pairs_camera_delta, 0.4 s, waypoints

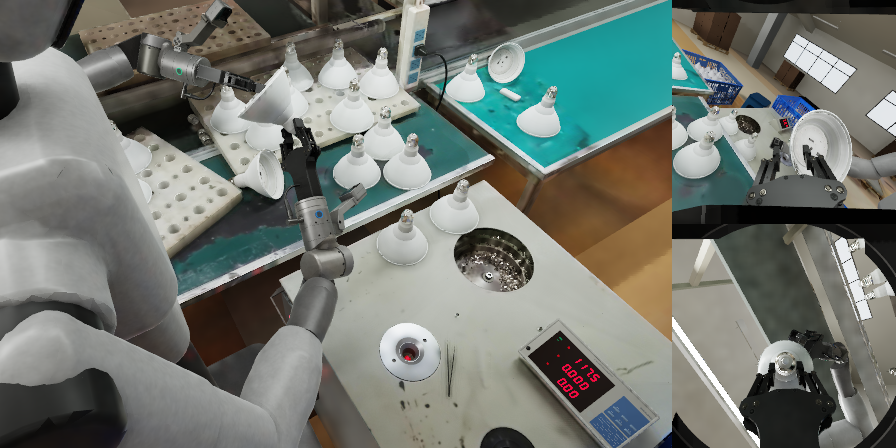R -79 -173 789, -25 -95 16, -62 28 73, 32. L -134 -254 816, 92 32 -22, -29 18 -94, 34. Camera 811, 0 -64 -77

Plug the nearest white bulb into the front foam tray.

R: position x=+0 y=+0 z=+0 grip=-32 | L: position x=+2 y=+2 z=-1 rotation rx=+0.1 ry=+0.1 rz=+0.2 grip=-5
